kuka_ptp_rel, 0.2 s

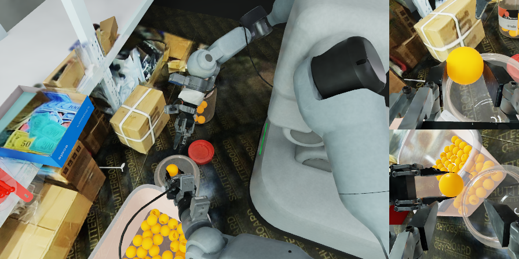R joints -28 66 -39 104 96 -40 22, 319 210 324, 1 79 -61, 58 -51 -64, 54. L joints 113 -34 -40 -99 -22 -32 30, 312 279 290, 61 -70 -36, -79 -54 -28, 37. Camera 129 578 1023, 19 -54 -82, -94 -33 0

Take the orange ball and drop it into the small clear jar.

R: PTP_REL {A1 0.61, A2 1.42, A3 -0.70, A4 -0.69, A5 1.10, A6 0.17, A7 1.25}
R: GRIP(53.3)
L: PTP_REL {A1 -0.39, A2 -0.42, A3 0.27, A4 -0.69, A5 0.63, A6 0.69, A7 -0.24}
L: GRIP(32.9)
